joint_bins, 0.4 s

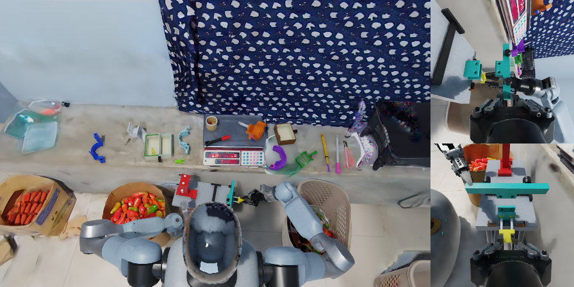R joints -43 42 -6 89 6 -12 -58, 400 -142 -73, 8 65 -76, 99 -12 0, 16. L joints 28 -39 58 -103 -120 -3 19, 339 -60 15, 40 -89 -22, -3 -25 97, 17. Camera -88 -12 1334, 52 2 -85, 4 -100 0

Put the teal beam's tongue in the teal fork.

128 128 128 128 128 128 128 0 134 117 128 148 126 134 151 0
